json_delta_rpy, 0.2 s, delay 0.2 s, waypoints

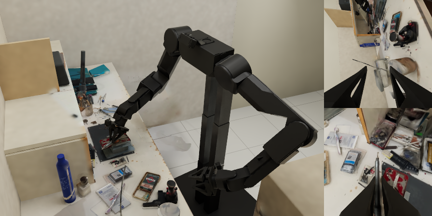R 524 -194 116, 59 21 -78, 32 -95 0, 14. L 392 333 215, 60 -72 -34, -21 26 -94, 54. Base. Camera 1020 1111 1261, -43 -70 -56, -85 52 0

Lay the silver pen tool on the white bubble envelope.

{"right": {"position": {"x": 20.0, "y": 45.2, "z": -1.7}, "rotation": {"roll": 0.8, "pitch": -0.7, "yaw": -0.9}, "grip": 0.00}, "left": {"position": {"x": -0.2, "y": -0.6, "z": -0.4}, "rotation": {"roll": -0.3, "pitch": -0.5, "yaw": -0.4}}}
